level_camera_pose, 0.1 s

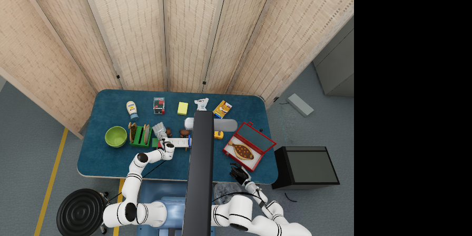R 356 1160 260, -59 -50 63, 7 75 66, 25, tips -30 81 134, -35 121 133, -30 80 72, -46 84 67, -64 89 60. L -59 1277 527, 61 77 20, -48 15 86, 44, tips 35 71 136, 39 130 134, 32 81 72, 49 85 65, 66 90 57. Camera 1297, 1 89 45, 100 -2 0
R589790315441450563507575566025t500500500i500500500m500500500r500500500l500500500 L485819382561577520452515586044t500500500i500500500m500500500r500500500l500500500

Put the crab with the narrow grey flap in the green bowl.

R589790315441450563507575566032 L485819382561577520452515586018
